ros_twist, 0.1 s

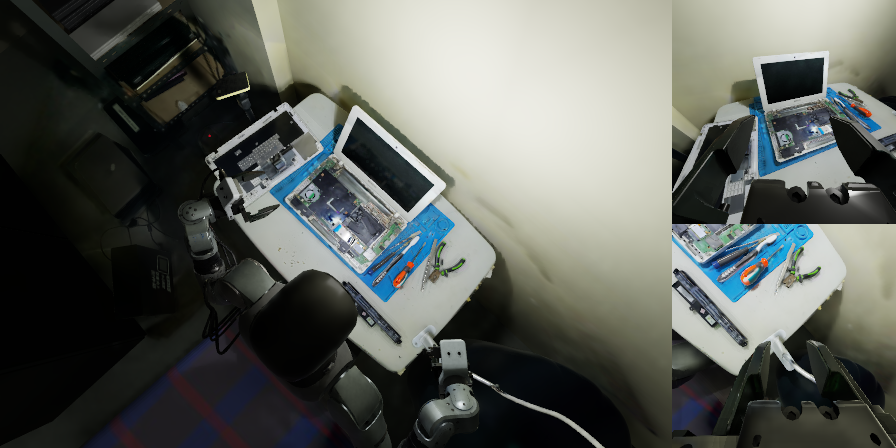R 192 -260 154, 44 30 -84, 72 -68 14, 39. L 155 285 216, 91 -34 -24, -35 -94 1, 82. Camera 108 16 1004, 13 13 -98, 71 -71 0

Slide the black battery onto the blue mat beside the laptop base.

right_twist: {linear: {x: -0.012, y: 0.050, z: -0.076}, angular: {x: -0.23, y: 0.12, z: 0.73}}
right_gripper: {position: 0.038}
left_twist: {linear: {x: 0.000, y: 0.000, z: 0.000}, angular: {x: 0.00, y: 0.00, z: 0.00}}
left_gripper: {position: 0.082}
